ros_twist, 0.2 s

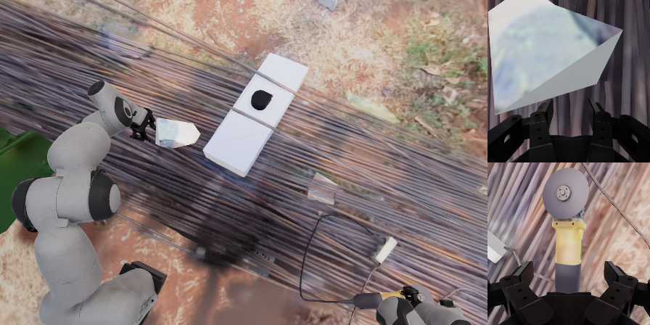R 367 -600 215, 4 -13 -99, -88 -47 3, 85. L 571 561 139, 1 -30 -95, -100 -4 1, 42. Camera 334 6 1292, 24 11 -96, 42 -91 0

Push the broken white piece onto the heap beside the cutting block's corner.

right_twist: {linear: {x: 0.000, y: 0.000, z: 0.000}, angular: {x: 0.00, y: 0.00, z: 0.00}}
right_gripper: {position: 0.085}
left_twist: {linear: {x: 0.000, y: 0.000, z: 0.000}, angular: {x: 0.00, y: 0.00, z: 0.00}}
left_gripper: {position: 0.042}
